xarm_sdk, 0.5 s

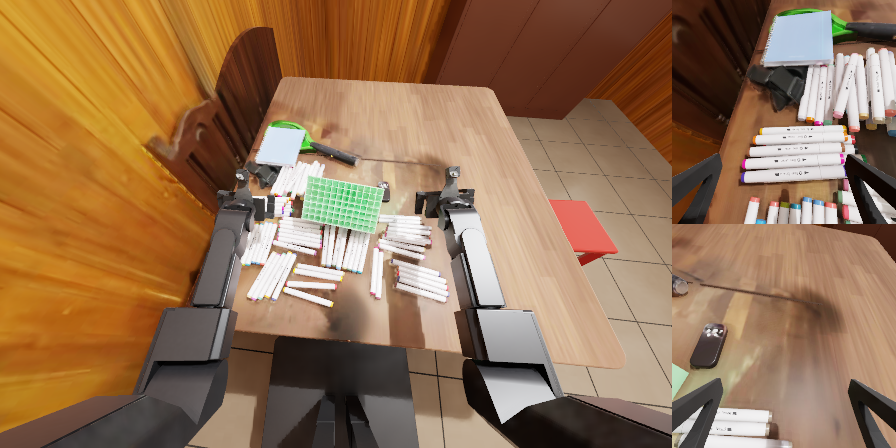R 612 -277 144, 85 -11 -51, -4 -99 15, 99. L 608 274 128, 83 11 -54, 1 -98 -17, 99. Base. Camera 220 23 646, 50 0 -87, 0 -100 0
right.set_servo_cartesian([612.4, -277.0, 143.7, 163.7, -58.0, 11.8])
right.set_gripper_position(843)
left.set_servo_cartesian([608.3, 274.0, 127.9, -162.3, -55.4, -13.9])
left.set_gripper_position(845)
base.move(0.0, 0.0, 0.0)

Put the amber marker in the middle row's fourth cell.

right.set_gripper_position(842)
left.set_servo_cartesian([608.2, 274.0, 127.9, -162.3, -55.4, -13.9])
left.set_gripper_position(843)
base.move(23.7, -8.6, 0.0)
